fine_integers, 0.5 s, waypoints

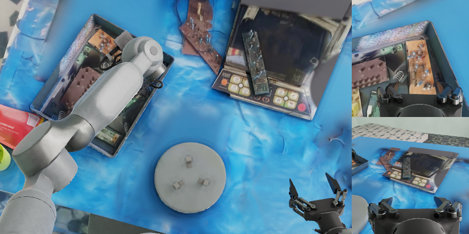R 297 -320 207, 78 24 -58, 28 -96 -2, 89. L 607 195 35, 29 34 -89, 77 -64 0, 83. Camera 115 -20 1451, 23 3 -97, 11 -99 0
29731,-32035,20684,-26482,-3582,-13527,8940,60695,19515,3494,-26055,-12305,-6193,8297

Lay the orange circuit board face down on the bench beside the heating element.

29731,-32035,20684,-26482,-3582,-13527,8940,61117,19524,978,-25924,-12367,-6230,8403
